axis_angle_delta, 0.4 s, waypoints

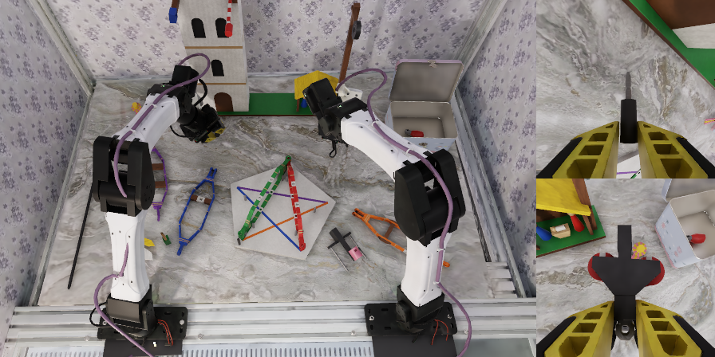R 449 -188 125, 52 -33 -79, -39 -91 12, 18. L 490 155 66, 23 -39 -89, 43 -78 45, 14. Camera -152 2 953, 49 1 -87, -1 -100 -2

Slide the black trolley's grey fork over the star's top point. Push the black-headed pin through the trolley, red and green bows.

right position: 1.8 6.5 -0.7; rotation: 0.54 -0.32 0.78 7.4; gripper: 0.0
left position: -2.6 -3.7 2.1; rotation: -0.83 0.54 -0.09 12.5; gripper: 0.0
